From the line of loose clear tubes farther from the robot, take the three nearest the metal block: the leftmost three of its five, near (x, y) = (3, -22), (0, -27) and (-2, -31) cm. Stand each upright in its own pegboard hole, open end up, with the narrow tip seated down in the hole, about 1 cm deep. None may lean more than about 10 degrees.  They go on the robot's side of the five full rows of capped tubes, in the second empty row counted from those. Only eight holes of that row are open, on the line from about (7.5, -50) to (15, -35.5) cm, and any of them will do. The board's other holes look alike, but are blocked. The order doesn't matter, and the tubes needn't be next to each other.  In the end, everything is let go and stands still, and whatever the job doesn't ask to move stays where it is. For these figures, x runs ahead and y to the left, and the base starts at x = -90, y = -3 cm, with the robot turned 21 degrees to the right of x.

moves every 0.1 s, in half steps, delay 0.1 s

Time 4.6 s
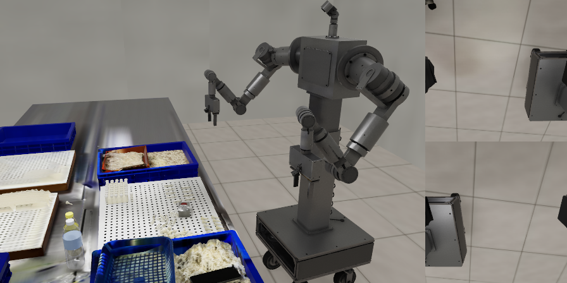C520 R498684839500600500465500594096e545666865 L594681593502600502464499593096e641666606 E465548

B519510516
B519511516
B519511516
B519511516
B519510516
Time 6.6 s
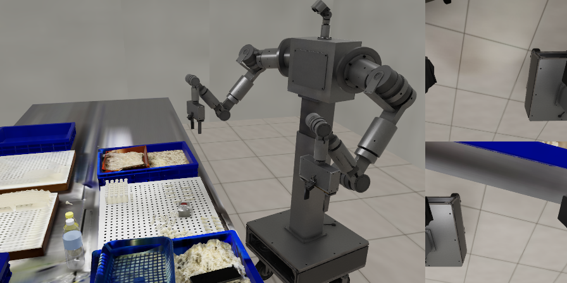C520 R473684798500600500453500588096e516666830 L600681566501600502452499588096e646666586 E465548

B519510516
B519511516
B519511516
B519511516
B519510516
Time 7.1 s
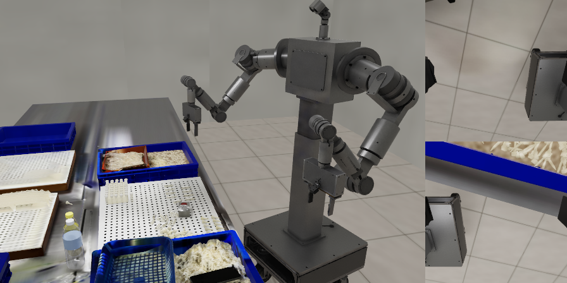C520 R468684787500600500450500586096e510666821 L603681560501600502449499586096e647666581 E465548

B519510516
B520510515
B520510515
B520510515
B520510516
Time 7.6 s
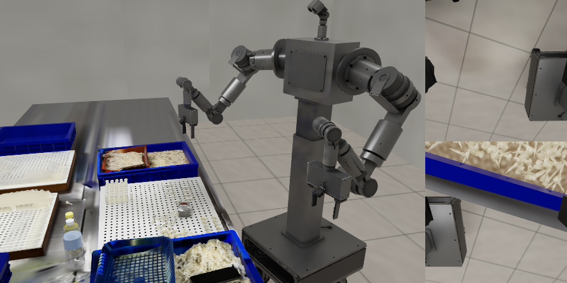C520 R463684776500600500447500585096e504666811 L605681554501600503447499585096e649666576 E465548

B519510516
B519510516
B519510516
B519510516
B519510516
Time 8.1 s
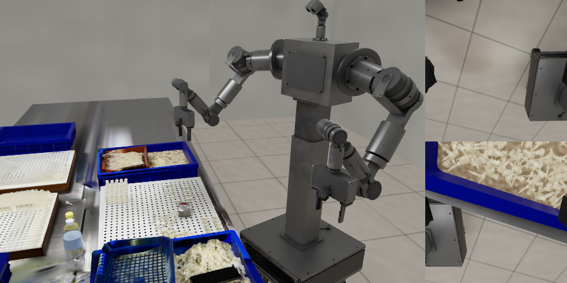C520 R459684765500600500444500583096e498666801 L608681547501600503444499583096e651666571 E465548

B519510515
B520510515
B520510515
B520510516
B520510516
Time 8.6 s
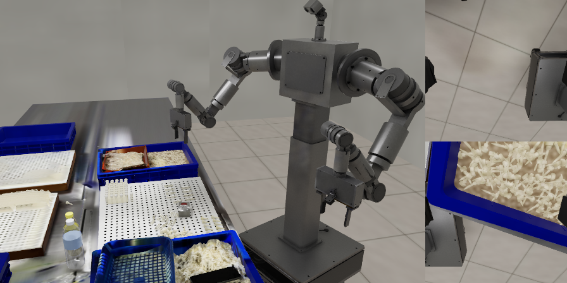C520 R454684754500600500442500581096e493666792 L611681541501600503441499581096e653666566 E465548

B519510516
B519510516
B519510516
B519510516
B520510516
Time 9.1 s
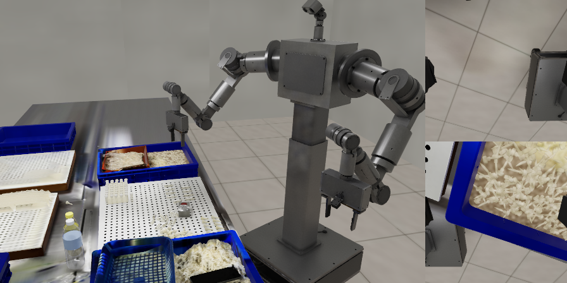C520 R451684742500600500439500579096e488666781 L614681535501600503438499579096e655666562 E465548

B520510516
B520510515
B520510515
B519510515
B519510516
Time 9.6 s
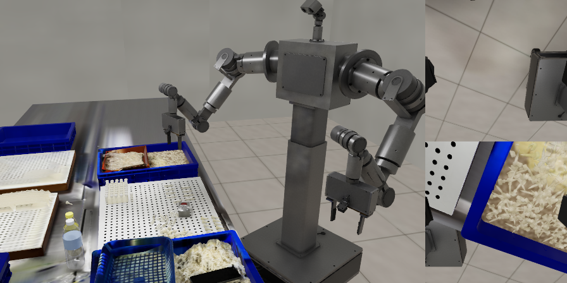C520 R447684731500600500436500577096e483666771 L617681529501600503436499577096e658666557 E465548

B519510516
B519510516
B520510516
B520510516
B520510515
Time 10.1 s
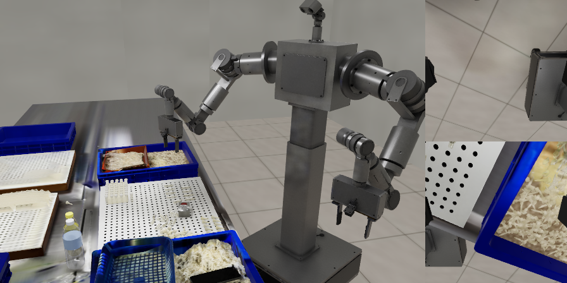C520 R444684719500600500434500575096e478666760 L621681523501600503433499575096e660666552 E465548

B520510515
B520510515
B520510516
B519510516
B519510516
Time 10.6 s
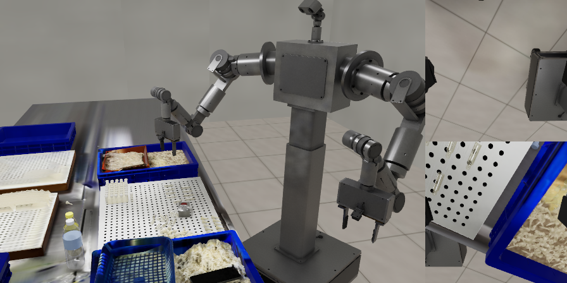C520 R441684707500600500431500573096e474666750 L624681517501600503431499572096e663666548 E465548

B519510516
B520510515
B520510515
B520510516
B520510516
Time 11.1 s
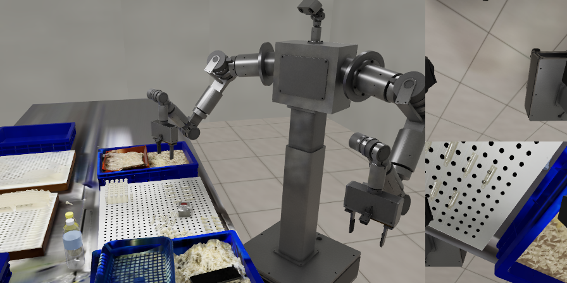C520 R439684695500600500429500570096e471666739 L628681511501600503429499570096e666666543 E465548

B520510516
B520510516
B520509515
B520509515
B519509516
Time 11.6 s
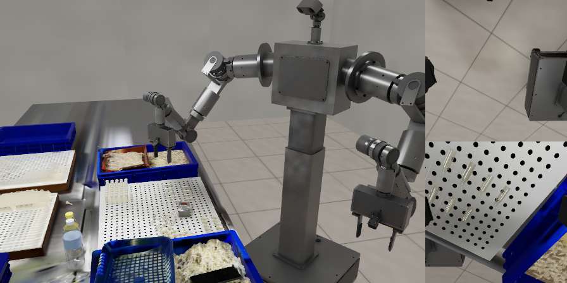C520 R437684683500600500427500568096e467666728 L632681506501600503426499568096e669666539 E465548

B519510516
B519510516
B520510516
B520510516
B520510516
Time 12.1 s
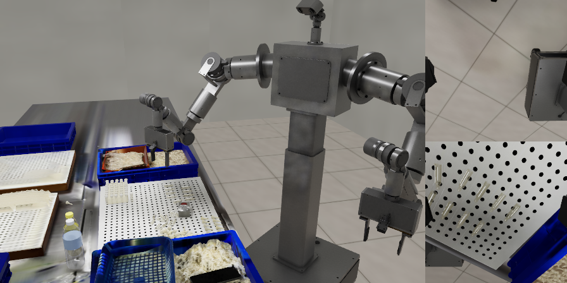C520 R436684671500600500424500566096e464666717 L637681500500600503424499565096e672666535 E465548

B520510515
B520509515
B520509515
B520509516
B520510516
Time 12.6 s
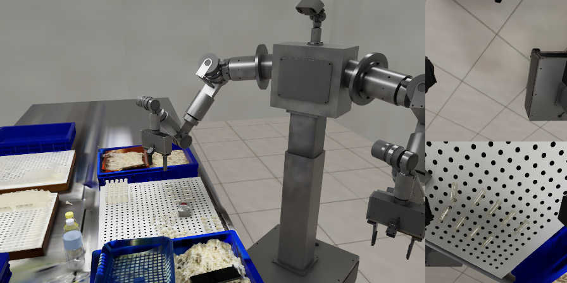C520 R434684659500600500422500563096e462666706 L641681495500600503422499563096e675666530 E465548

B520510516
B515508512
B511505508
B506503505
hold
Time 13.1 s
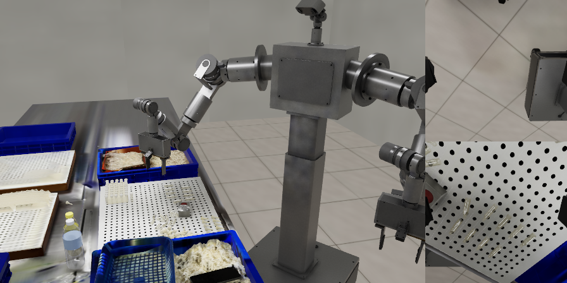C520 R434684649500600500421500561096e460666697 L645681491500600503420499560096e678666527 E465548

hold
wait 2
R502508507500506500495
R505516512500510500495
R510536528501522498485
R512552540503534497486
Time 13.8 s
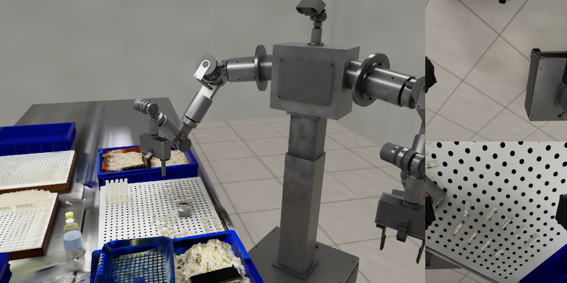C520 R435687650500600500425500566087e463667699 L645681490500600503420499560096e678666527 E465548

R518570554504544495476
R521584564502552494478e569530573
R522578560504548495478e564522567
R520568555503542497483
R515554543501534496486
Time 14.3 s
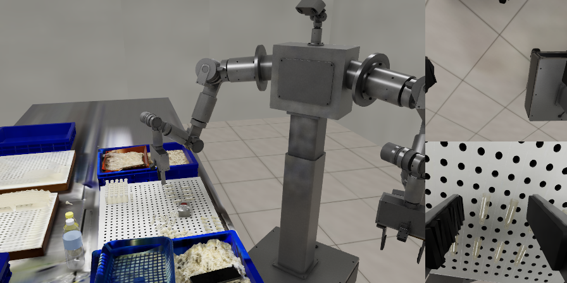C520 R439707664504600501461500592046e478674713 L646681490500600503420499560096e679666527 E465548

R514544534503526497488
R508528521503516499493
R506516515501508498500
R502508507
hold
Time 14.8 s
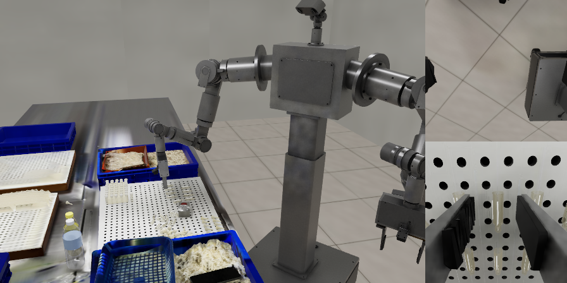C520 R441715671506600502478500598031e487676719 L645681490500600503420499560096e678666527 E465548

hold
hold
R504508501501500496500
R508516502501500490500
R511526504503498484500
R513536506504498482500
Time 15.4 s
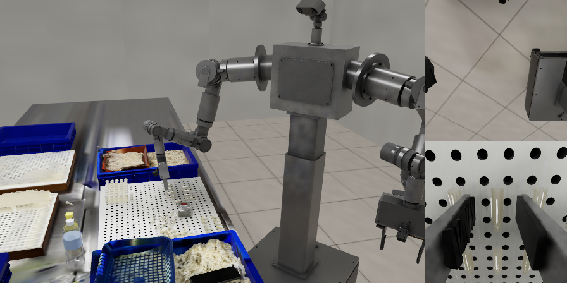C520 R443719672512599503478500598031e487676718 L645681490500600503420499560096e678666527 E465548

R509530505502500488500
R506524502502500494500
R504518501501498496495
R504512501501500498495
R502506501500500500481
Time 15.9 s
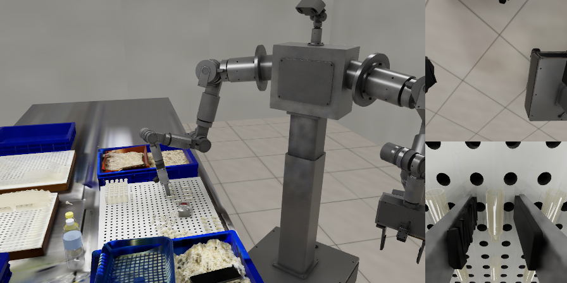C520 R444726673520598505477500597027e487676718 L645681490500600503420499560096e678666527 E465548

R500502500500500500482
hold
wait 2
R500498500500500500504
hold
hold
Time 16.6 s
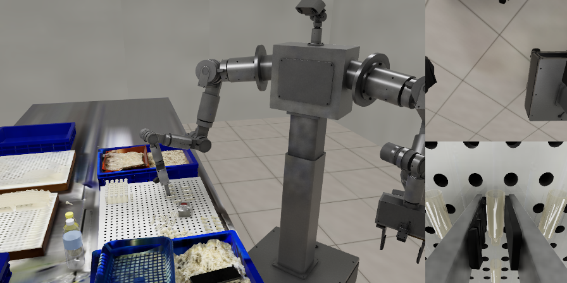C520 R445726673520598505477500597013e487676718 L645681490500600503420499560096e678666527 E465548

hold
R498486499499500504500
R496474499499500508500
R483464501496500524500
R470454503492502537500
R460470508490502549500
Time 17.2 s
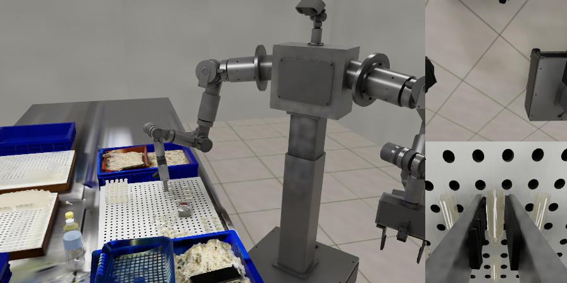C520 R441720672506600502478499598013e490676722 L646681490500600503420499560096e679666527 E465548

R448488510488502561500
R451492515490502562500
R453492514491502560500e566478606
R455492515489502559500e565470603
R455494517490500562500
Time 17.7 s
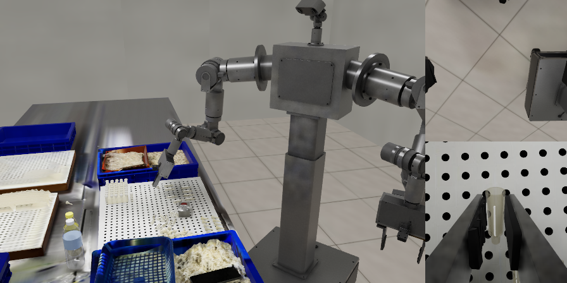C520 R425715674448585491482499598013e507673743 L646681490500600503420499560096e679666527 E465548

R457494515491500560500
R458494513489502559500
R458498512491502552500
R463502509494502544500
R458510501493502535500
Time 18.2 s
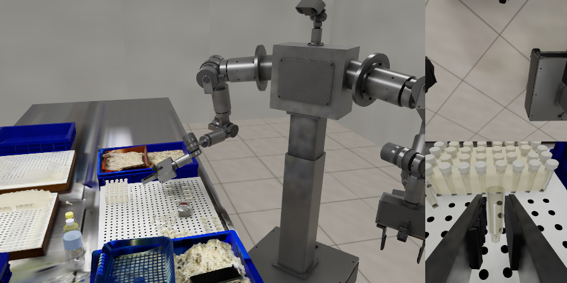C520 R411712677410540486484499599013e525667753 L646681490500600503420499560096e679666527 E465548

R457522496496500524500
R465514497499500516500e470514484
R478508495499500508500
R490502497
hold
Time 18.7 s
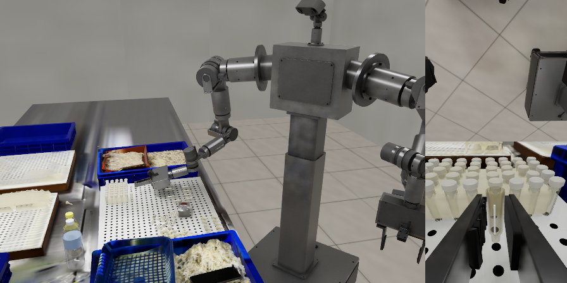C520 R402716677404523485485500599013e524670746 L646681490500600503420499560096e679666527 E465548

hold
hold
R500504500
R497510501
R497512501
R500512500
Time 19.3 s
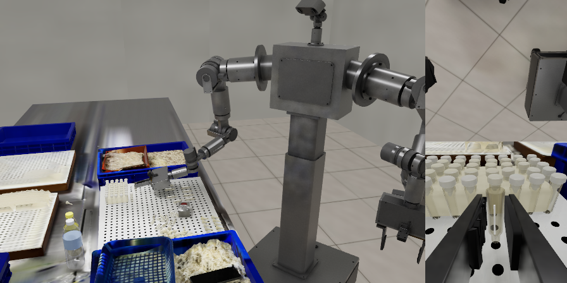C520 R401717677404523485485500599013e523670746 L646681490500600503420499560096e679666527 E465548

R501510498
R500510500
R500510500
R500508500
R500504500
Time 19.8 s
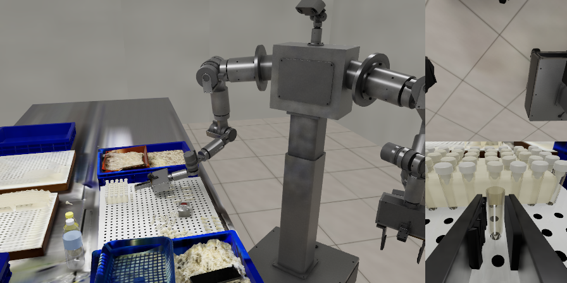C520 R402720677404523485485500599013e522671745 L646681490500600503420499560096e679666527 E465548

hold
hold
hold
R500500500498500499517
R500500500500500500517
R500498500500500500505
